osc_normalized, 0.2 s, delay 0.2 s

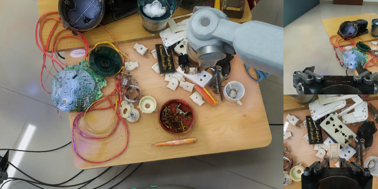R 467 -183 104, 5 -1 -100, -12 -99 0, 23. L 300 347 249, 79 -18 -59, -25 -97 -4, 104. Camera 132 8 1073, 28 -4 -96, -14 -99 0

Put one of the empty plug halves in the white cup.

[-0.055, -0.105, 0.003, -0.004, 0.019, 0.019, 0.80, 0.000, 0.000, 0.000, 0.000, 0.000, 0.000, -1.00]
